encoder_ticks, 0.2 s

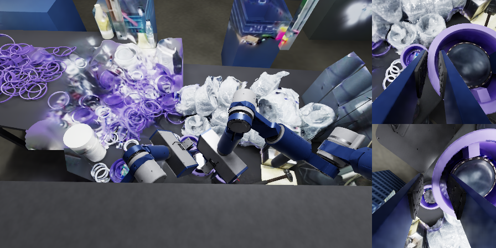R joints -54 83 31 -105 42 112 -56, 301 -110 247, -6 6 -100, 79 61 -1, 32. L joints -72 -114 153 -109 28 81 5, 379 -43 247, 37 -48 -79, -79 -62 0, 14. Torso joints 692. Base. Head 0 60. Camera 119 -3 876, 51 -2 -86, 1 -100 3
1431,2997,2400,858,2525,3327,1415,32,1232,750,3791,804,2361,2972,2105,14,692,0,0,2048,2048,2732

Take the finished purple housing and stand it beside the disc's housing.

1431,2997,2400,858,2525,3327,1415,31,1232,750,3790,804,2361,2972,2102,0,692,0,0,2048,2048,2731
